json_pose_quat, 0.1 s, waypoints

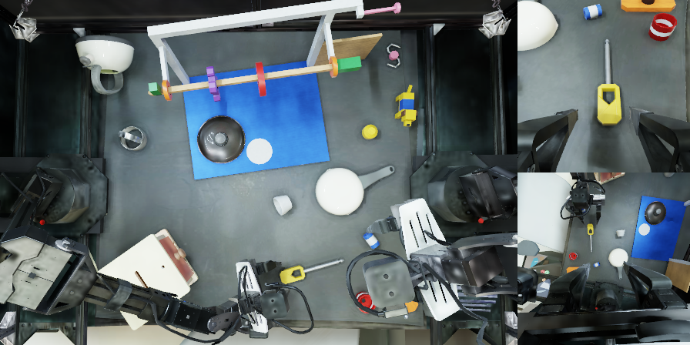R -89 -195 317, -12 38 -92, 96 27 -1, 63. L -196 -55 44, 19 -71 -67, -97 -25 -1, 58. Camera 3 -10 870, 6 1 -100, 0 -100 -1
{"right": {"position": [-0.089, -0.195, 0.317], "rotation": [0.165, -0.592, -0.780, -0.117], "gripper": 0.063}, "left": {"position": [-0.196, -0.055, 0.044], "rotation": [0.242, 0.723, -0.560, 0.322], "gripper": 0.058}}

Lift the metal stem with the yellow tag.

{"right": {"position": [-0.107, -0.200, 0.283], "rotation": [0.139, -0.674, -0.720, -0.094]}, "left": {"position": [-0.198, -0.070, 0.039], "rotation": [0.247, 0.724, -0.557, 0.324]}}
